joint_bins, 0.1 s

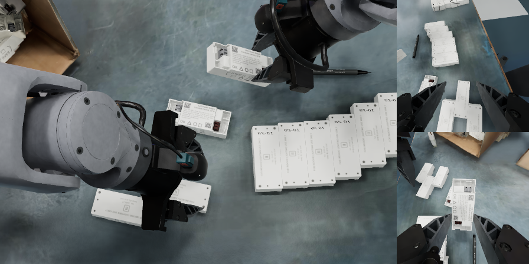R joints 7 -56 -44 -78 62 5 43, 441 -85 114, -4 50 -86, 100 3 -3, 37. L joints -10 -57 50 -117 -65 15 -5, 281 -2 96, 2 -52 -86, -99 9 -7, 60. Camera 109 -6 857, 30 0 -95, 0 -100 0

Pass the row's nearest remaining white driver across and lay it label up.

125 118 127 136 127 135 128 80 128 119 127 131 123 139 128 193
